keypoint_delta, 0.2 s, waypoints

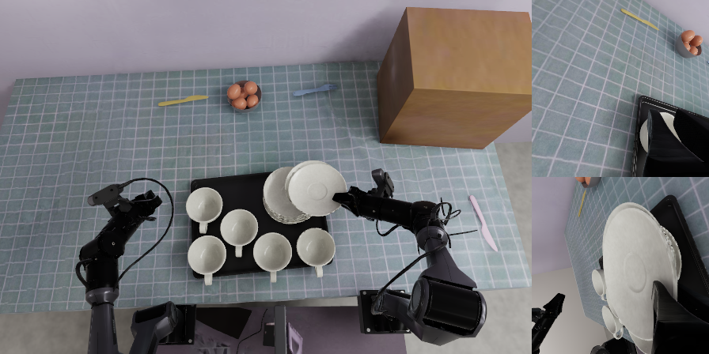R 178 889 289, -72 56 40, 50 83 -25, 8. L -319 838 280, 9 67 74, 88 -40 26, 19. Camera 1033, -2 93 37, 100 2 0

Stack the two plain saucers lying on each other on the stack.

R479498518490496482481484488 L500500500504498501496501499
